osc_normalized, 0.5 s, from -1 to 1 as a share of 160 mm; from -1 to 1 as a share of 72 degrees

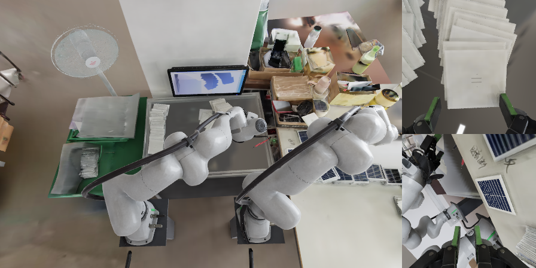R 290 -629 177, -1 88 -48, -42 -44 -80, 25. L 505 -265 9, 43 18 -88, 48 -87 5, 91. Camera -166 -30 1246, 46 0 -89, -2 -100 -1

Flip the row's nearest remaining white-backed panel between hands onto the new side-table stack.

[0.000, 0.000, 0.000, 0.000, -0.002, 0.001, 0.45, 0.012, -0.047, -0.026, 0.000, 0.000, 0.000, -1.00]
